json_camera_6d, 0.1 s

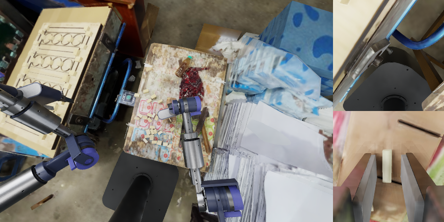R 32 21 788, -1 12 99, 95 -29 4, 16. L -491 -30 579, 2 13 99, 94 -34 3, 90. Camera 816, 0 -13 -99
{"right": {"position": [0.032, 0.021, 0.788], "rotation": [-0.297, -0.949, 0.108, 0.955, -0.294, 0.041], "gripper": 0.016}, "left": {"position": [-0.491, -0.030, 0.579], "rotation": [-0.339, -0.932, 0.131, 0.941, -0.338, 0.030], "gripper": 0.090}}

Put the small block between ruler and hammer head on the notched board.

{"right": {"position": [0.032, 0.021, 0.788], "rotation": [-0.297, -0.949, 0.108, 0.955, -0.294, 0.041], "gripper": 0.019}, "left": {"position": [-0.491, -0.031, 0.579], "rotation": [-0.340, -0.931, 0.131, 0.940, -0.339, 0.031], "gripper": 0.090}}
